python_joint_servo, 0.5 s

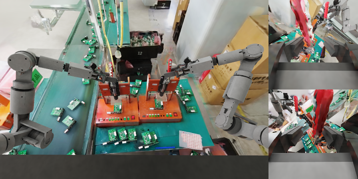R joints 128 -92 -46 -91 50 121 -39, 569 -170 391, 13 86 -50, 81 -38 -44, 55. L joints 57 92 -91 -109 -53 93 2, 540 116 388, 15 -85 -50, -80 -41 45, 55. Torso joints 117. Base. Camera 106 0 885, 59 1 -81, 0 -100 -1
right.servo_j([2.241, -1.605, -0.811, -1.591, 0.865, 2.104, -0.679])
right.gripper.move(0.055)
left.servo_j([0.997, 1.614, -1.589, -1.903, -0.933, 1.621, 0.028])
left.gripper.move(0.055)
torso.move(0.117)
base.move(0.000, 0.000, 0.000)

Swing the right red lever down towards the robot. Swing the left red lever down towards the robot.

right.servo_j([2.158, -1.587, -0.869, -1.629, 0.955, 2.070, -0.972])
left.servo_j([1.076, 1.595, -1.541, -1.943, -0.953, 1.566, 0.358])
left.gripper.move(0.054)
